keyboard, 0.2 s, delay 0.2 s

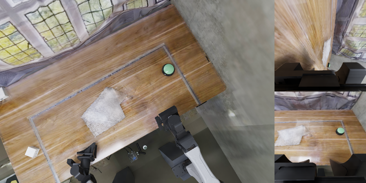R 157 1180 65, -36 70 62, 87 2 49, 74. L -260 1348 -103, 2 41 91, -5 -91 41, 45. Camera 1389, 0 98 18, 100 0 0

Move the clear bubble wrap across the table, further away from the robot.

L> a1 f3 w9 x1
